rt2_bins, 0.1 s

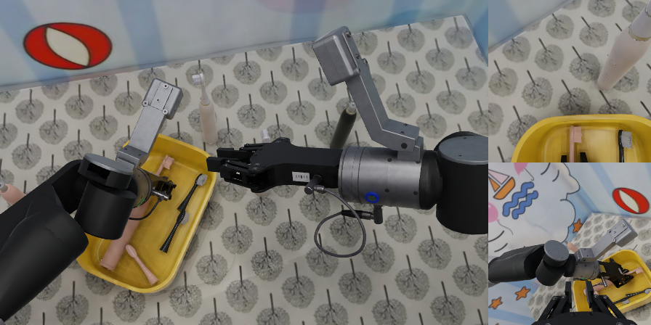R 351 65 293, 40 84 -37, 57 -54 -62, 18. L 454 170 18, 38 -15 -91, -54 -83 -9, 17. Camera 126 87 837, 37 -8 -93, -20 -98 0

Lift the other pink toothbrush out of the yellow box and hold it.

0 128 128 128 128 128 128 191 128 128 128 128 128 128 196
